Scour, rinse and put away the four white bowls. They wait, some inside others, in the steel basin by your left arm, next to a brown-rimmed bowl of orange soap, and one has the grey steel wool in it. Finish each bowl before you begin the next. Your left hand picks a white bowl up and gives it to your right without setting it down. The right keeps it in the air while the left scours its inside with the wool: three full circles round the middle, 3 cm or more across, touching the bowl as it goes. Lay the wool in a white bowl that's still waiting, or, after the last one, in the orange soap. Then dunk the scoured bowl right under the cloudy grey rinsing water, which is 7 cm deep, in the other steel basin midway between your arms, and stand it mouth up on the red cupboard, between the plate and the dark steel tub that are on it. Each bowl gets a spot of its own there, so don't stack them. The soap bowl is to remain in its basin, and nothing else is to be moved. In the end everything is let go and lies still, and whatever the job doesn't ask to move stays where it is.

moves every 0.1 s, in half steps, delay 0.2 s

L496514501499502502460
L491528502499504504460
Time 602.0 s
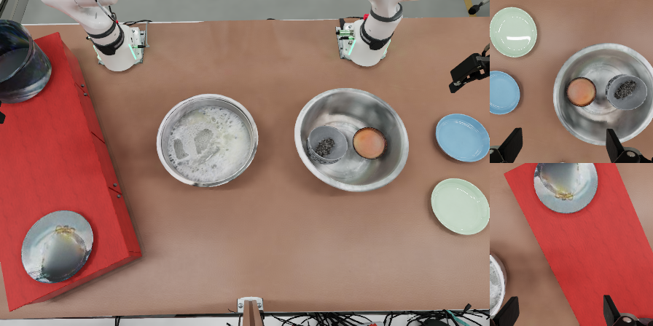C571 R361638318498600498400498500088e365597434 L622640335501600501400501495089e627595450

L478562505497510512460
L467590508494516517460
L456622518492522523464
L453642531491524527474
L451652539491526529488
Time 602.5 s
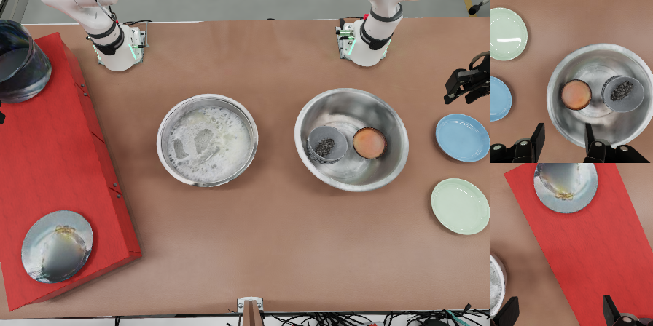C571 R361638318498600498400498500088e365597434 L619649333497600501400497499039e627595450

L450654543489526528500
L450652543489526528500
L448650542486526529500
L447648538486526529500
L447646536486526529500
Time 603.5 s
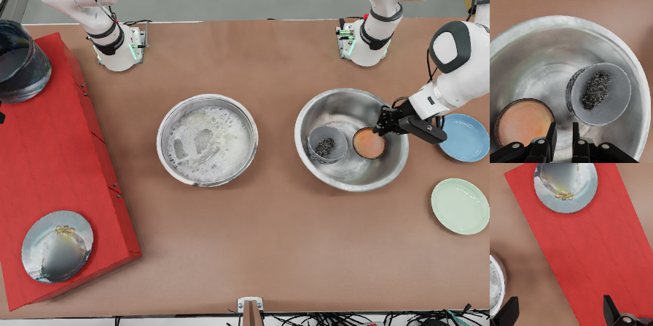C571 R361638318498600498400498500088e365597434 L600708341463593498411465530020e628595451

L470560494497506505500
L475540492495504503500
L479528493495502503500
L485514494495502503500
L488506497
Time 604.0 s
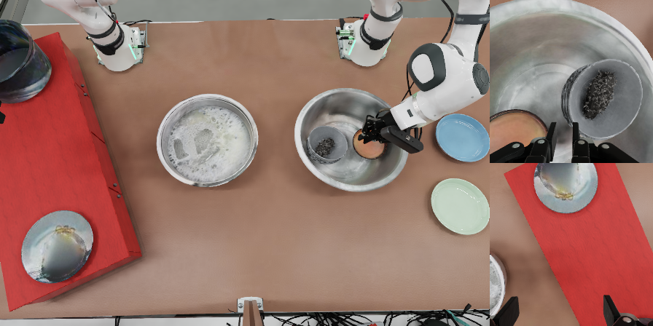C571 R361638318498600498400498500088e365597434 L594722342460592499414462534020e627596443

L490502497
L491500496495502503500
L492500498
L492500498
L494500498
L496500501
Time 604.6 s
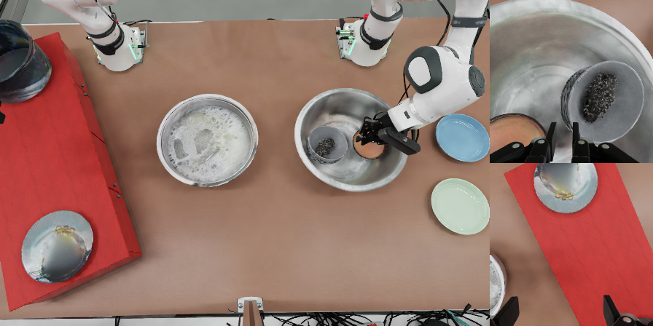C571 R361638318498600498400498500088e365597434 L593723341459591499414462534020e627596441

hold
hold
hold
hold
L498504499
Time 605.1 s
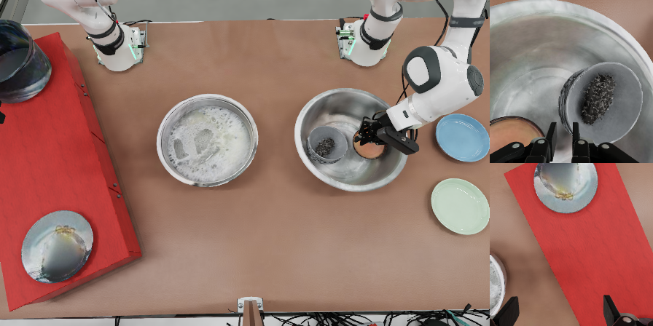C571 R361638318498600498400498500088e365597434 L593724341459591498414462535020e626596441

L494508498
L489522495
L483534494499500502500
L478544490
L476550490
L482540491
L482536491
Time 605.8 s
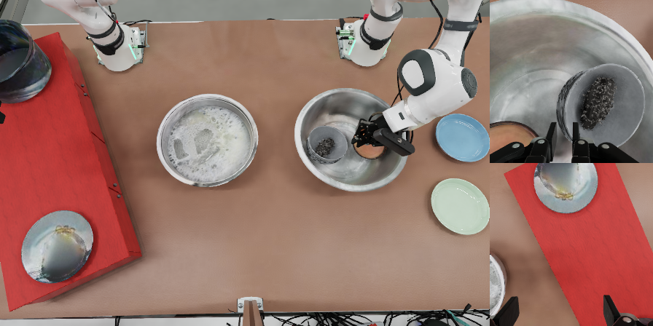C571 R361638318498600498400498500088e365597434 L591728341458591497415462535020e626597439

L482528489
L484520490
L484518490
L485518488
L485518488
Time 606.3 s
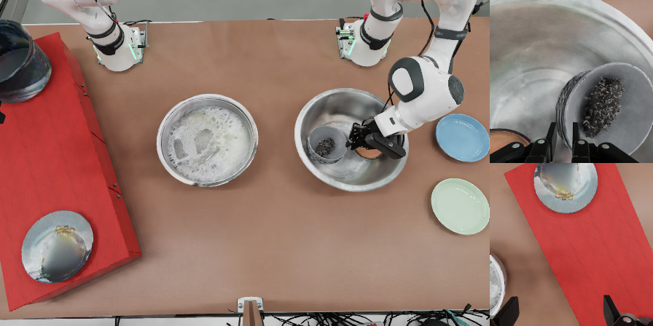C571 R361638318498600498400498500088e365597434 L588734341458591497414462535020e625599434

L487516488
L487516488
L487516488
L487514486
L487510486
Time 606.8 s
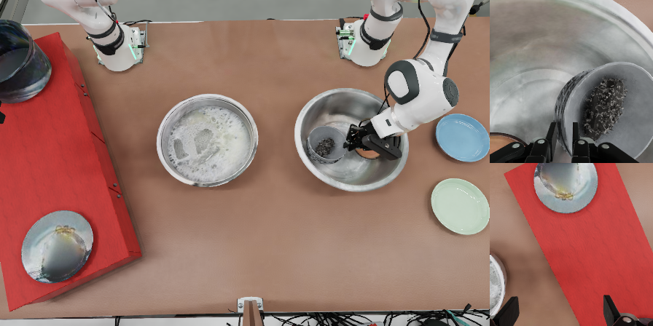C571 R361638318498600498400498500088e365597434 L587737341458591497414462535020e624599432

L489506487
L489504487
L491502487
L493502488
L496502491
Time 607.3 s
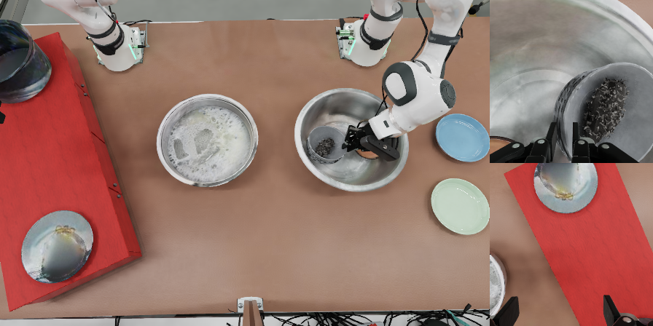C571 R361638318498600498400498500088e365597434 L586738341458591497414462535020e624600431

L499502496
hold
hold
hold
L501498502
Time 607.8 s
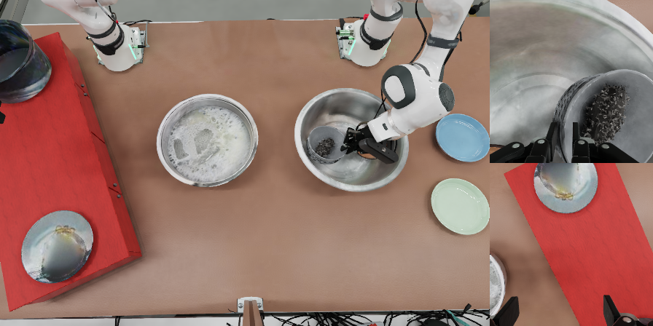C571 R361638318498600498400498500088e365597434 L585738339458591497415462535020e624600429

L501498502
L501496502
L501498502
L501498502
L501498502
L501498502
L499498504
L499498504
L499498504
L499498504
L501498502
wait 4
L499498502499500502480
L499498502499500502480
L501498502499500502482
L498498501500500500491
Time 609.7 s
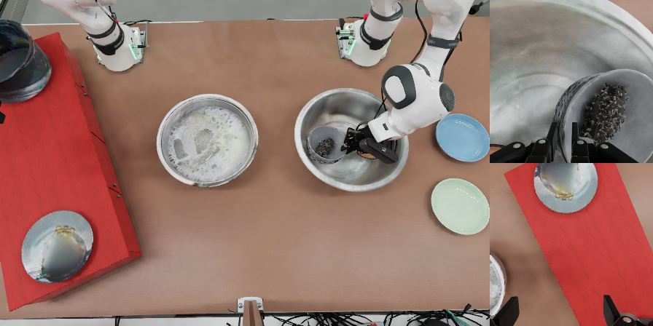C571 R361638318498600498400498500088e365597434 L585738339458591497415461535014e624600429

L498496501500500500491
L498496501500500500491
L498496501
L498496501
L498496501
L498496501
L498496501
L498496501
L498496501
L498496501
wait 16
L502502499500500500514
L502502499500500500511
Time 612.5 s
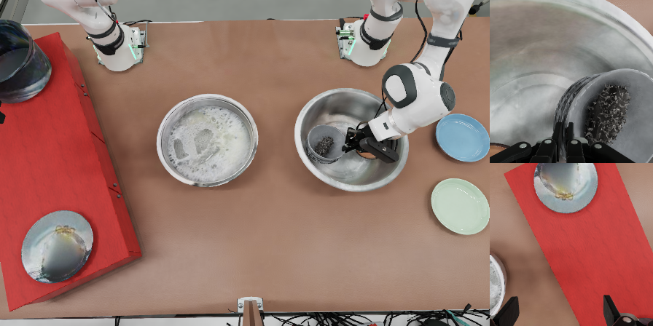C571 R361638318498600498400498500088e365597434 L585738340457590497415461535009e624600430

L502502499500500500511
hold
L504510499
L506514502
L506514502
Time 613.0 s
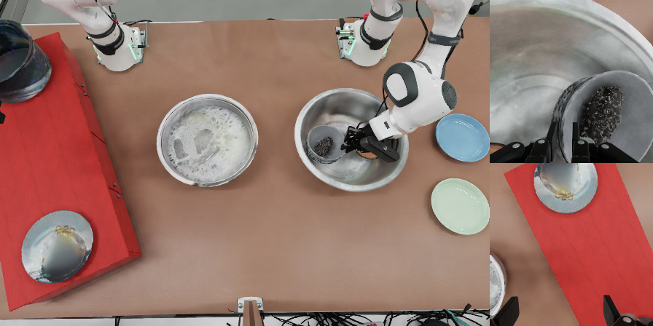C571 R361638318498600498400498500088e365597434 L585736339457590497415460535020e624600431

L504514501
L502512499
L501512496
L502510494
L502508494
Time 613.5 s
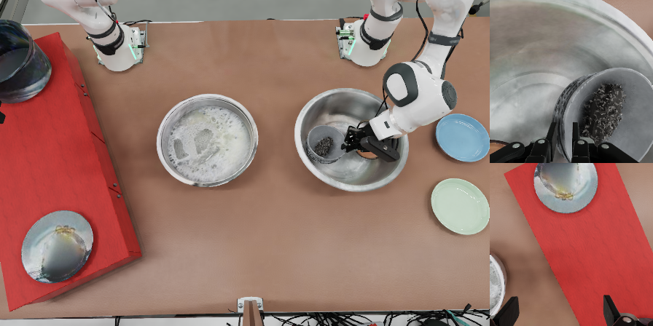C571 R361638318498600498400498500088e365597434 L585737340457590498415460535020e624600431

L500506492
L499502489496506499500
L497498487496512499500
L492494481495526497500
L490494477493538494500
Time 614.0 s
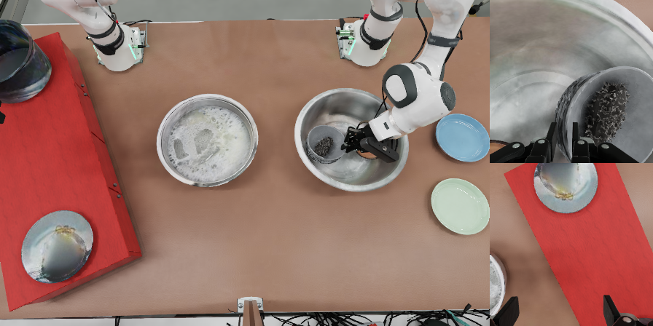C571 R361638318498600498400498500088e365597434 L586738340457590498415461535020e624600429

L486492476496544493500
L484494475495544495500
L485496478497542495500
L490498483499532496500
L491498485499534496500
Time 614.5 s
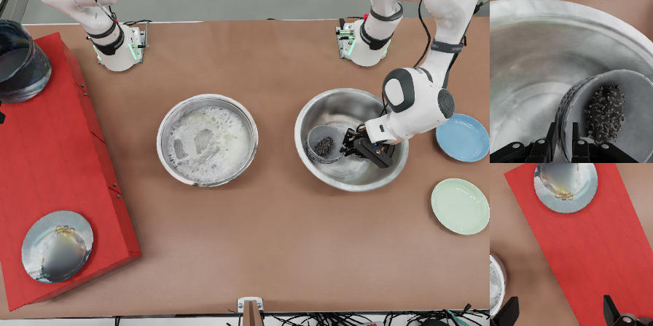C571 R361638318498600498400498500088e365597434 L584737336460592502422465553020e623601427

L493498488497538495500
L493496488497536495500
L494496490499530496500
L494496492499524496500
L497496497501518498500
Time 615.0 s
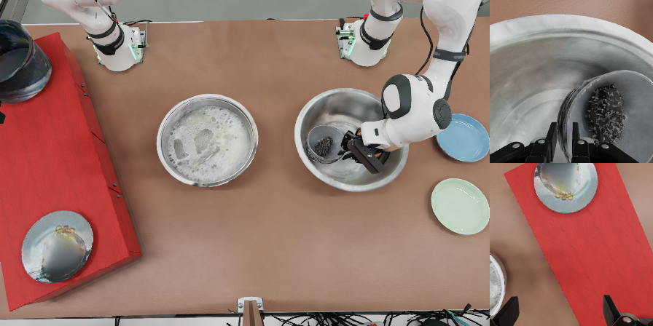C571 R361638318498600498400498500088e365597434 L582737334463593507433469567020e623603423

L498498499501514498500
L502498501502510499500
L501498502502508499500
L501496502502508499500
L503496503501508498500
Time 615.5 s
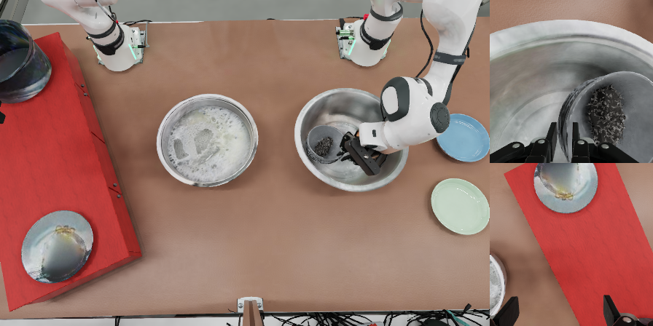C571 R361638318498600498400498500088e365597434 L581737333464593508437470571020e622604422

L502496501501506498500
hold
hold
hold
hold
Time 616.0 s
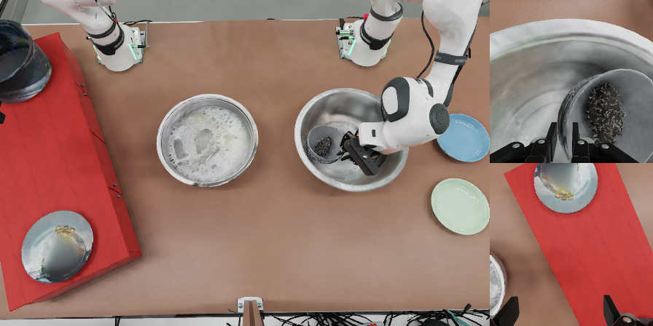C571 R361638318498600498400498500088e365597434 L581736333466593510439470573020e622604422

hold
L500502500
L500504500
L500504500500500500494
L500502500500500500494
L498502499500500500495
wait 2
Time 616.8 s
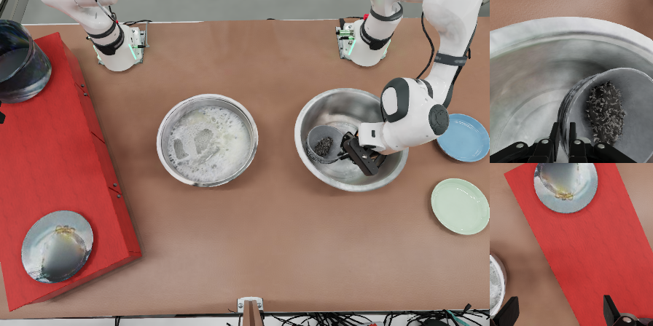C571 R361638318498600498400498500088e365597434 L581737333466593510439470573014e622604421

hold
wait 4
L500500500500500500486
L500500500500500500486
L500500500500500500487
hold
